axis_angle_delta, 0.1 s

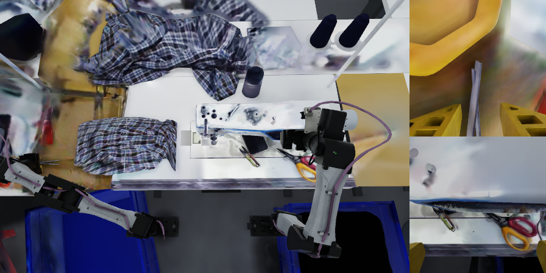R 276 -288 315, 48 2 -88, 1 -100 -1, 94. L 266 757 39, 41 16 -90, 90 7 43, 31. Camera -3 15 1140, 32 2 -95, -1 -100 -2

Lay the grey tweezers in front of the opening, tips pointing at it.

right position: 0.0 0.0 0.0
left position: 0.1 0.2 -1.3; rotation: 0.04 0.82 0.57 1.7; gripper: 3.2
